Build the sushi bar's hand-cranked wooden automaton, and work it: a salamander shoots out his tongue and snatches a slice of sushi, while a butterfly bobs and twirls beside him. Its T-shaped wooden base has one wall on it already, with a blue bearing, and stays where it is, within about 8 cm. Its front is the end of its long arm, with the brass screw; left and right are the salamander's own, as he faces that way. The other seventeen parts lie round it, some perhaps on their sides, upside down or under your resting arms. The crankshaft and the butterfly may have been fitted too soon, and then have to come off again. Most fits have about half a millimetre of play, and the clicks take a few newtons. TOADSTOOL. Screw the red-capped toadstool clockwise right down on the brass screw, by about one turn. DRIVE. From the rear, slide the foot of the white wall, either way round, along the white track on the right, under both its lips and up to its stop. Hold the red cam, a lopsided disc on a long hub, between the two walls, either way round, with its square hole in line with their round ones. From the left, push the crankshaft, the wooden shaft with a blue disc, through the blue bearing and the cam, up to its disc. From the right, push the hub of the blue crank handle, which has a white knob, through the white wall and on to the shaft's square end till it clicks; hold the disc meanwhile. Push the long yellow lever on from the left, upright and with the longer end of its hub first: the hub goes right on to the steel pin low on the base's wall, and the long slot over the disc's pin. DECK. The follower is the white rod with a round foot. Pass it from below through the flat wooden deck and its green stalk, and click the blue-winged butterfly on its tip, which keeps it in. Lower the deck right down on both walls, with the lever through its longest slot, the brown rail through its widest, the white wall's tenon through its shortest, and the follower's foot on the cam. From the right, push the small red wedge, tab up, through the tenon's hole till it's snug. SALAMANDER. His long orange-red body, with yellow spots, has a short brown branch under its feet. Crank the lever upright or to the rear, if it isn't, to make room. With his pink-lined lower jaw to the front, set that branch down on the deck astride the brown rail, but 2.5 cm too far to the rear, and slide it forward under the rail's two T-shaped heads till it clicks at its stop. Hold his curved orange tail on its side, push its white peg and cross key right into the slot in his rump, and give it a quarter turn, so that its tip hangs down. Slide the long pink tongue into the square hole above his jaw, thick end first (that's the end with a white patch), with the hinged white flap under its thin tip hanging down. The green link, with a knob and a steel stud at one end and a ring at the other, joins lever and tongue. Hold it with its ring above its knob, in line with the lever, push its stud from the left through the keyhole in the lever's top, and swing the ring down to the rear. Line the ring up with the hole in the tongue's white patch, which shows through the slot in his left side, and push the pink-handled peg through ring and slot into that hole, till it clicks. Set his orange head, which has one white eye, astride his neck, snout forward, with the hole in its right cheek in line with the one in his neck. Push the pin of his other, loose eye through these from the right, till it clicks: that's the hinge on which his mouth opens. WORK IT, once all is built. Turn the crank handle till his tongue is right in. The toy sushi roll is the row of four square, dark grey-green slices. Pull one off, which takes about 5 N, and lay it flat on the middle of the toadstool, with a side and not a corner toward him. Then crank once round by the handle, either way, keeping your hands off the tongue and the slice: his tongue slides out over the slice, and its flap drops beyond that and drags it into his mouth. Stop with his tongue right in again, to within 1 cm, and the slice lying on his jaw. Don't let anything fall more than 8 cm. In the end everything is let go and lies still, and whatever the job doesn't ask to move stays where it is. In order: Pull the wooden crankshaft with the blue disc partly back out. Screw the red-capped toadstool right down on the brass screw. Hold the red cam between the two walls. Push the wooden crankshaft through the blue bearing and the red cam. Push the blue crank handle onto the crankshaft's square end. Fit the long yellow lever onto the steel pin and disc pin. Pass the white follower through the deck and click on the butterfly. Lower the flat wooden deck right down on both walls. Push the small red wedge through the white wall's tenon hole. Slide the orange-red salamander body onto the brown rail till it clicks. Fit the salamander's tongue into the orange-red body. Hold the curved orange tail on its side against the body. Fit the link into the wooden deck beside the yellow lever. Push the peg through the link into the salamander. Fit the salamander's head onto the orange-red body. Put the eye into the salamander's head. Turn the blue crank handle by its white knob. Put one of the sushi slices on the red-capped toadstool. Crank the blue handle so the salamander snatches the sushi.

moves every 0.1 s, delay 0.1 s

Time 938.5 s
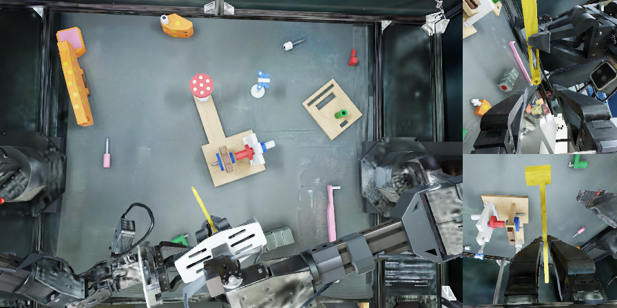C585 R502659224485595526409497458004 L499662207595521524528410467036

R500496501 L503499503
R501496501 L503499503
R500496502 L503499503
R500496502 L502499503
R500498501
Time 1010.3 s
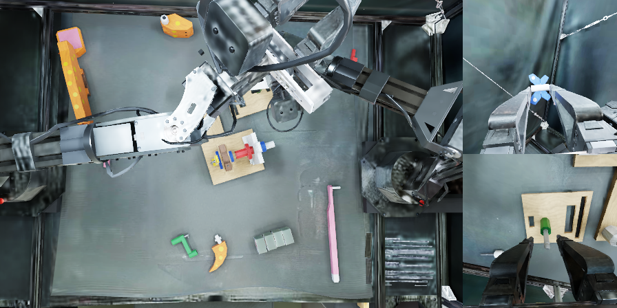C585 R532691302503600498405503469031 L537576298574478564561483423025

R497490503
R497492502
R498495501
R499497501
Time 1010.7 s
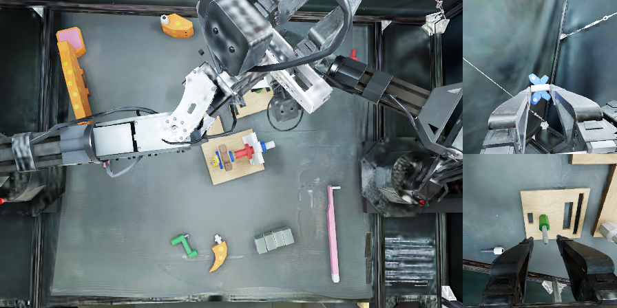C585 R531689302502600500405501469031 L537576298574478564561483423025

hold
hold
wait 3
R505491492497504505509
R510480486494508509509
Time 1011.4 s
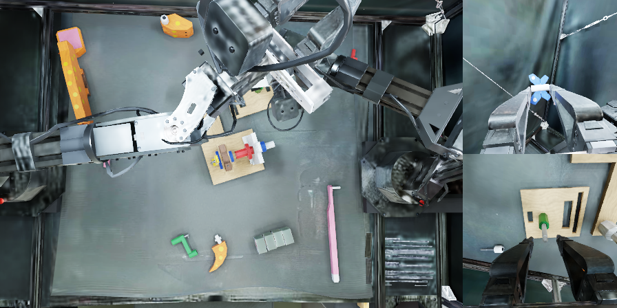C585 R531687301500600499405500469035 L537576298574478564561483423025

R513486482489512509505
R516497485486515507500
R514505487484516506500
R511507489484516506500
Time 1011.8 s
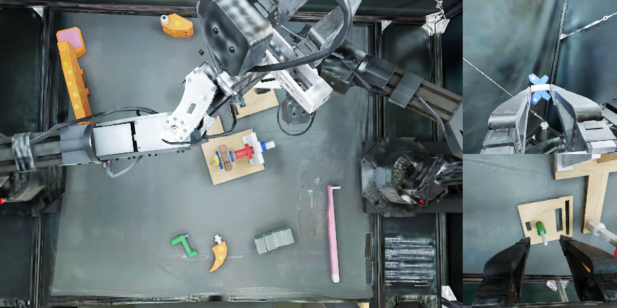C585 R534682296488598487402486484040 L537576298574478564561483423025

R509508490483517506500
R508507491484517506500
R507507492484517506500
R505507493484517506500
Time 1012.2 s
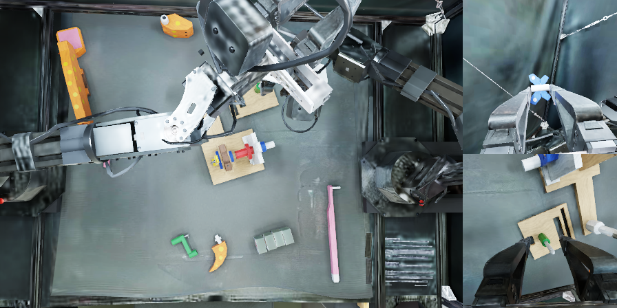C585 R536683293476593473403477505040 L537576298574478564561483423024

R504506495484518506500
R503504496484518506500
R503504498484519506500
R502503499484519506500
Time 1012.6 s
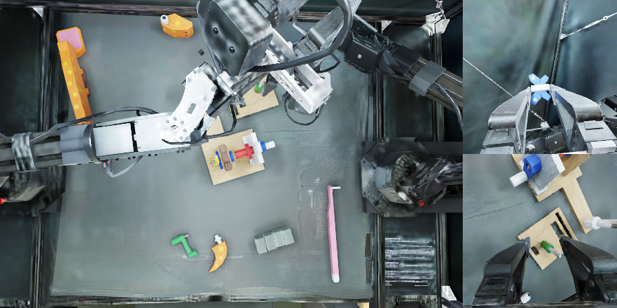C585 R536683291463585463408472527040 L537576298574478564561483423024

R502503501486517505500 L504516505497498504490
R502503501488515504500 L505529510494496506490
R502503502489513503500 L507540514492495508490
R502504501491510502500 L509536511494496507490
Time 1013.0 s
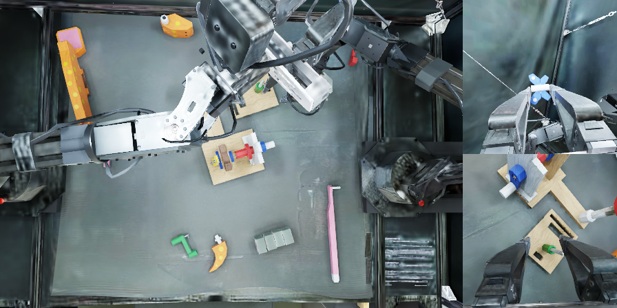C585 R536683292452578460416471545040 L537580300572484567564480426024

R502504502491510502500 L510542512494496509490
R503505502490511502500 L509546513493496510490
R503506504490513502500 L509552515492495511490
R503506504491511502500 L507543513494496509490
